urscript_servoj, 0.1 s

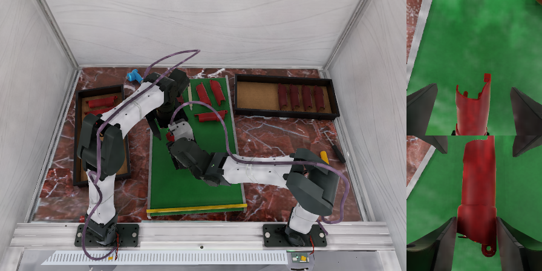R joints 65 97 59 1 30 19, 254 72 112, 74 43 -52, 51 -86 1, 40. L joints -30 115 101 -71 -11 -58, 337 115 107, 17 12 -98, 48 -88 -3, 74. Camera -182 6 952, 51 -1 -86, 0 -100 1
servoj([1.1416, 1.6920, 1.0351, 0.0251, 0.5204, 0.3363]) # right
rq_move(139) # right
servoj([-0.5318, 2.0145, 1.7682, -1.2411, -0.1932, -1.0119]) # left
rq_move(43) # left

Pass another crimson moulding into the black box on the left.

servoj([1.1388, 1.6817, 1.0608, 0.0163, 0.5577, 0.3425]) # right
rq_move(210) # right
servoj([-0.5426, 1.9780, 1.7634, -1.2398, -0.2056, -1.0143]) # left
